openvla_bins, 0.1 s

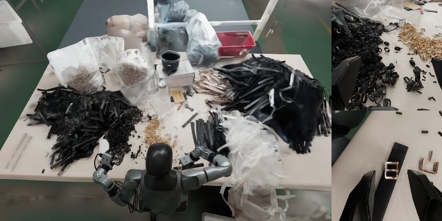R 105 357 1102, -57 67 48, -47 -74 48, 36. L -290 250 1030, 39 -61 69, 91 35 -21, 82. Camera 1159, 1 -53 -85

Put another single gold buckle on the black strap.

128 128 128 128 128 128 115 128 128 128 128 128 128 255
